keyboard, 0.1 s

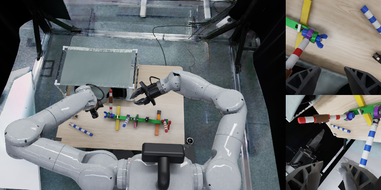R -50 1051 404, -86 43 -27, 50 62 -61, 30. L -270 1142 397, -3 99 16, -95 2 -32, 37. Camera 1304, 0 92 38, 100 0 0

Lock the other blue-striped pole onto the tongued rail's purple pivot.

L> a5 f3 s3 q1
